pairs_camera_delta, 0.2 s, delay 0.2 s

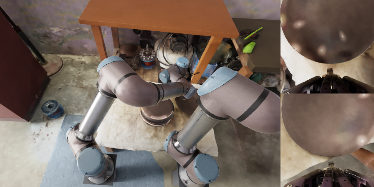R 513 108 1059, -3 56 83, 47 -72 51, 0. L 254 -10 1135, 0 58 82, -47 72 -51, 0. Camera 951, 2 -57 -82

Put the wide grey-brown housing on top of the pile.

R: position x=-12 y=-2 z=+8 rotation rx=+0.1 ry=+0.0 rz=+0.0 | L: position x=+10 y=+9 z=+2 grip=+1
